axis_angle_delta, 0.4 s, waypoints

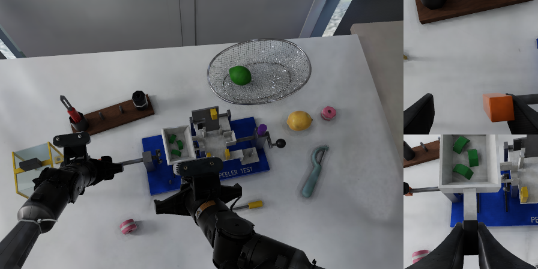R 279 22 219, 64 27 -72, 17 -96 -21, 12. L 371 253 99, 47 2 -88, 5 -100 0, 66. Camera 84 9 893, 41 -3 -91, -7 -100 0

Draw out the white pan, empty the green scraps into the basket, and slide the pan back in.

right position: 8.6 -5.6 4.0; rotation: 0.48 -0.88 -0.03 1.5; gripper: 0.0
left position: 0.0 0.0 0.0; rotation: 0.74 0.53 -0.42 0.8; gripper: 6.5
